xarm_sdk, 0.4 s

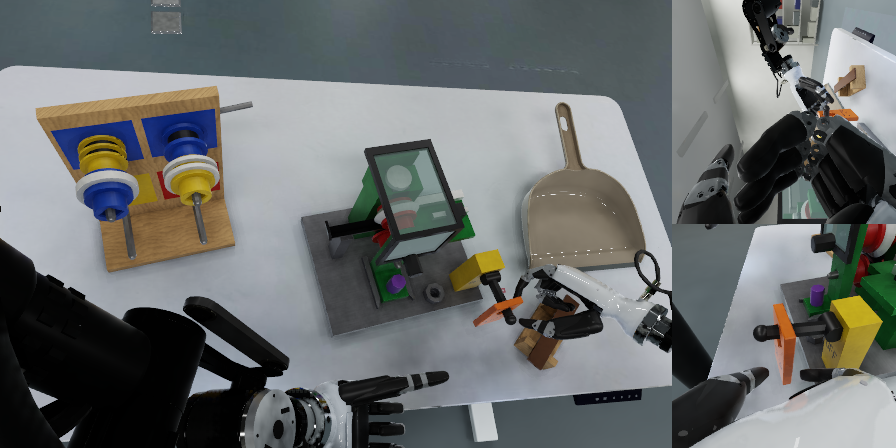R 302 -218 89, -4 88 -48, 100 1 -7, 28, tips -33 99 196, -38 152 215, -44 110 161, -64 116 153, -85 122 146. L 193 -10 205, 37 -93 0, 0 0 -100, 91, tips 37 83 190, 38 201 199, 46 120 151, 68 124 144, 89 128 137. Camera 146 195 762, 39 -19 -90, -7 -98 18
right.set_servo_cartesian([301.8, -218.4, 89.2, -171.3, -60.8, 82.7])
right.set_gripper_position(251)
right.move_thumb(-33.4, 99.1, 196.0)
right.move_index(-37.8, 152.1, 215.2)
right.move_middle(-43.6, 110.2, 160.7)
right.move_ring(-64.3, 115.7, 152.8)
right.move_little(-85.1, 121.5, 145.8)
left.set_servo_cartesian([193.2, -9.6, 205.3, -90.2, 0.0, -158.2])
left.set_gripper_position(811)
left.move_thumb(36.7, 83.2, 189.7)
left.move_index(37.8, 200.8, 198.6)
left.move_middle(46.2, 119.6, 151.4)
left.move_ring(67.6, 124.2, 144.1)
left.move_little(88.6, 127.8, 136.7)

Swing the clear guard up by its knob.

right.set_servo_cartesian([301.8, -236.3, 105.3, -171.2, -60.7, 82.7])
right.set_gripper_position(298)
right.move_thumb(-33.3, 99.6, 195.7)
left.set_servo_cartesian([193.3, -9.6, 205.3, -90.2, 0.1, -158.3])
left.set_gripper_position(850)
left.move_thumb(36.8, 83.7, 189.9)
left.move_index(38.0, 200.1, 199.0)
